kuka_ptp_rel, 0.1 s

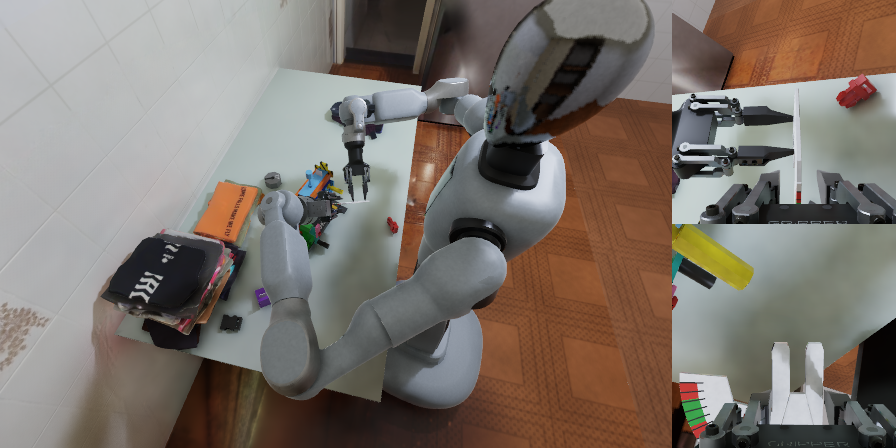R joints -21 31 -24 101 -153 -6 86, 318 -123 204, -37 67 -65, -82 -56 -11, 39. L joints -9 -40 58 -105 -17 -26 53, 351 -45 251, -25 -74 -63, -38 67 -64, 29. Camera 134 540 1041, 21 -53 -82, -93 -38 0

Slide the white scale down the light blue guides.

R: GRIP(0.0)
L: PTP_REL {A1 0.25, A2 -0.30, A3 0.12, A4 -0.04, A5 0.37, A6 0.25, A7 -0.34}
L: GRIP(28.3)
